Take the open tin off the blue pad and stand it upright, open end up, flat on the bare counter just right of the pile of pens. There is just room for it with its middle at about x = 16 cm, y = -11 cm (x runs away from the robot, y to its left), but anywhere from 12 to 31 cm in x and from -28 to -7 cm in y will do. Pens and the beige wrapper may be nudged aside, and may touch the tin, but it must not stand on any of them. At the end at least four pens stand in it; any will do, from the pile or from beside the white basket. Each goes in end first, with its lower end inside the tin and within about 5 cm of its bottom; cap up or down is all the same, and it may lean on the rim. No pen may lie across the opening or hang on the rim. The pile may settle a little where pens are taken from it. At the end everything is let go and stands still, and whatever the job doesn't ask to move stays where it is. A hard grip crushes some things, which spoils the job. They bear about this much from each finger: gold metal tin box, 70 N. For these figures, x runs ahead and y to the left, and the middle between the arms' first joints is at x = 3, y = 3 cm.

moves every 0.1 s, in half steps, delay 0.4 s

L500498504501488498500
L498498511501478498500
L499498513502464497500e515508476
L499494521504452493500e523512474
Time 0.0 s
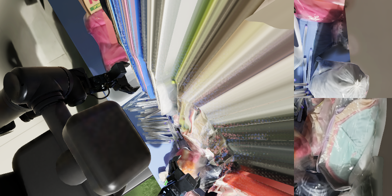C580 R549735224561558554567500426107e452674145 L491734320575556534540503408107e378677265

L501496517503448492500
L502496520503444492500
L503494521504442493500e545536493
L504494519504442493500e540544523
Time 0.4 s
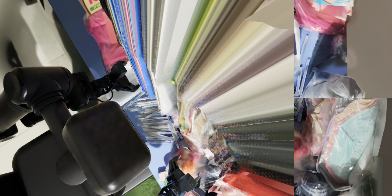C580 R549735224561558554567500426107e452674145 L490733324567554551559504419107e381678261

L507494519505450492500
L510494518504454490500
L506496513502464494500e540538530
L511496509502476497500e530530531
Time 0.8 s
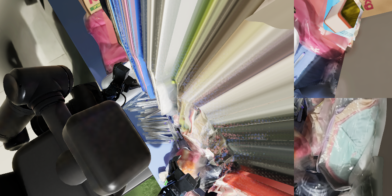C580 R549735224561558554567500426107e452674145 L488732330540549577588504452107e389683255

L508498505501490498500
L509498501
hold
hold
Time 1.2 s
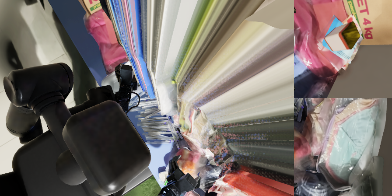C580 R549735224561558554567500426107e452674145 L487731333518546587598501479107e397690259

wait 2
L503502521504490498500
L504504543505480496500
L504504576510466492500e558538546
L507502597512458489500e574544566
L513500610514456490500
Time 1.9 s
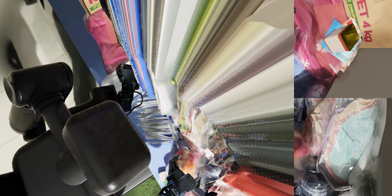C580 R549735224561558554567500426107e452674145 L489731334514545588599500485107e400693262

L514500613514456490500
L513502607514456490500e600524577
L513502603512456489500e601514583
L513498581511468490500
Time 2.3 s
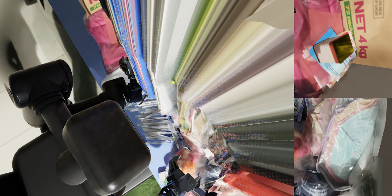C580 R549735224561558554567500426107e452674145 L489732346497541591600495505107e410699268

L509498560509476494500
L503502528504488498500
L502500508e507498516
Le495500511
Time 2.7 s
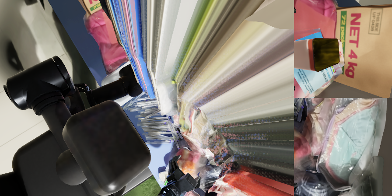C580 R549735224561558554567500426107e452674145 L491733369469533589592485537107e431704283

hold
hold
hold
hold
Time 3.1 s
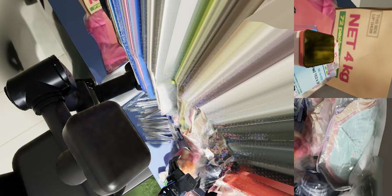C580 R549735224561558554567500426107e452674145 L492733374463532587588482544107e437704287

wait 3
L493504515
L487508528
L478512545
L474516552e492496540
L477512544e490496539
L486506534
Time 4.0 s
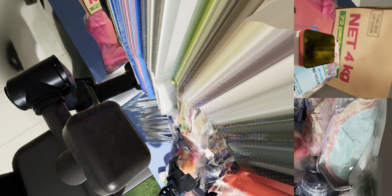C580 R549735224561558554567500426107e452674145 L491734376463532587588482543107e437704289

L498504515500500500460
L497500505500498500460
L498498503500498500466
L498500503500500500486
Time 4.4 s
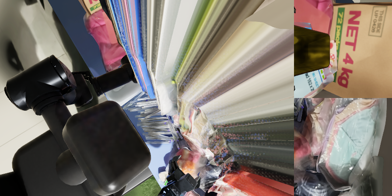C580 R549735224561558554567500426107e452674145 L487737384463532587588482544107e435703294

L499500502500500500493
L499500502500500500493
L497500501500500500492
L497492498495504504490
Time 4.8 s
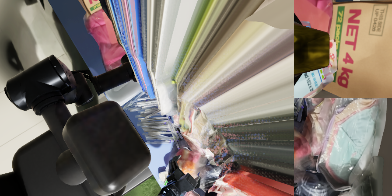C580 R549735224561558554567500426107e452674145 L486737385462532587588483544072e435703295

L498484496490506508490
L494474494487510513490
L494466491485512516490
L493470493489510514490
L496478495492508509490
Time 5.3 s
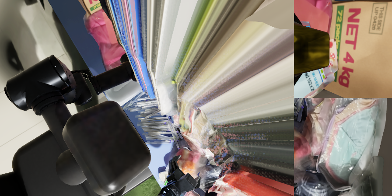C580 R549735224561558554567500426107e452674145 L486736385463533587589486543072e434703296

L497490498497504505490
L497494501
hold
hold
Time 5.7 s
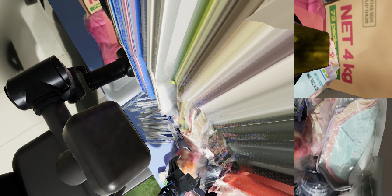C580 R549735224561558554567500426107e452674145 L486731384466539586593499537072e428702298

L481498488502510501490
L464496478502520501490
L436498459503534502490
L415494447506544502490e338454450
L410496425507554504490e320424444
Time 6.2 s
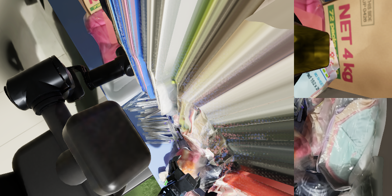C580 R549735224561558554567500426107e452674145 L485730384468539586594500535072e424702298

L419494407504558505490
L455492387501560506490
L487492374500560507490
L515492363497560505490
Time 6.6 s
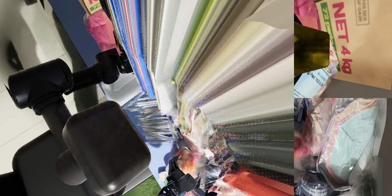C580 R549735224561558554567500426107e452674145 L476728378488535593599498513072e404697293

L525492362495560504490
L531490361496560502490e458428511
L529490360498560503490e466436516
L528490362495560504490
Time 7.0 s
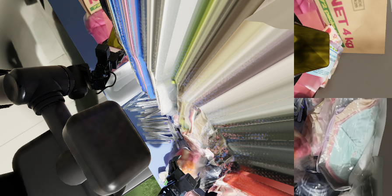C580 R549735224561558554567500426107e452674145 L469724357528532591596500471072e375677288

L530486363496560502490
L531484364497560501490
L533486362496560502490
L533492365498562503490e508492540
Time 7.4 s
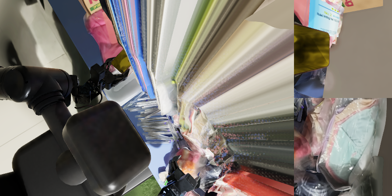C580 R549735224561558554567500426107e452674145 L477721326567533566570501429072e366662293

L535496366499562502490e513508532
L537506374499560502490
L539512378498560499490
L542522385498560499490
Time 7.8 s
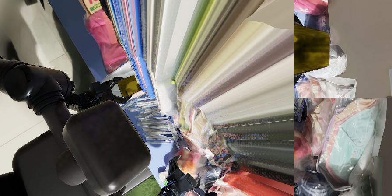C580 R549735224561558554567500426107e452674145 L484718298588535531532501405072e365656303

L543534387500562500490
L546540394501560498490
L547544395501560498490
L547546395501560498490
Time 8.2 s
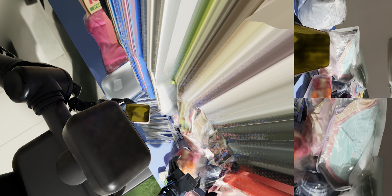C580 R549735224561558554567500426107e452674145 L490721272592537488488500401072e370662309

L549544396501560498490
L548548405501552498490
L546552416502546497490
L535554437501530498490
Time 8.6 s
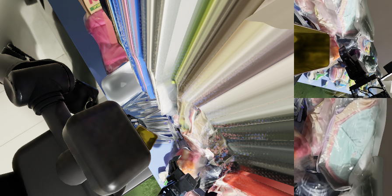C580 R549735224561558554567500426107e452674145 L497731248577539449445499417072e382678309

L530554460501514498490
L518548471500506500490
L514538478500504500490
L507518488
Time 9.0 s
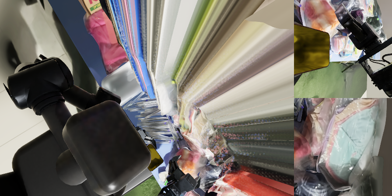C580 R549735224561558554567500426107e452674145 L505742230554539425419500441072e400693305

L503504495
L500498496
L500498496
L500498496
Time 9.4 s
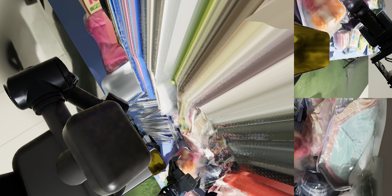C580 R549735224561558554567500426107e452674145 L508750225551539423417500445072e408697302

hold
hold
hold
L500504500
L500510500
